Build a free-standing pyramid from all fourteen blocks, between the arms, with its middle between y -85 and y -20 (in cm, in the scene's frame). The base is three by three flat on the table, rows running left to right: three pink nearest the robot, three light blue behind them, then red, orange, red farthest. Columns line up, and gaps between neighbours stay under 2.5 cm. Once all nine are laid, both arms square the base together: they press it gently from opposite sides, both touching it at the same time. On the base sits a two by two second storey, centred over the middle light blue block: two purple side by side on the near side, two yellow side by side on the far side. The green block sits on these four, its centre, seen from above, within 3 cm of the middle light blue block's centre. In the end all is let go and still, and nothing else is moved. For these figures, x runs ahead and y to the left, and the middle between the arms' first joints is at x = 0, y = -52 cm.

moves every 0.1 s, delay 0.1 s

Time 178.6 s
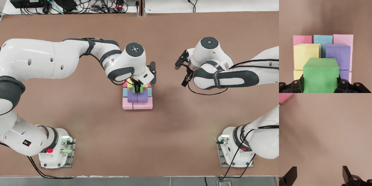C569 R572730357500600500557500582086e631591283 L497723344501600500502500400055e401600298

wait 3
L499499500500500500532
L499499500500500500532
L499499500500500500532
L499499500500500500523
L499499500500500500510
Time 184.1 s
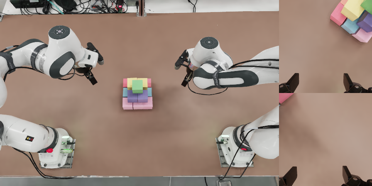C569 R572730357500600500557500582086e631591284 L434702347500600501560500420087e375594250

hold
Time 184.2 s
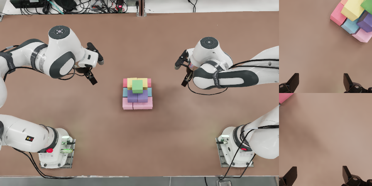C569 R572730357500600500557500582086e631591284 L434702347500600501560500420087e375594250

done
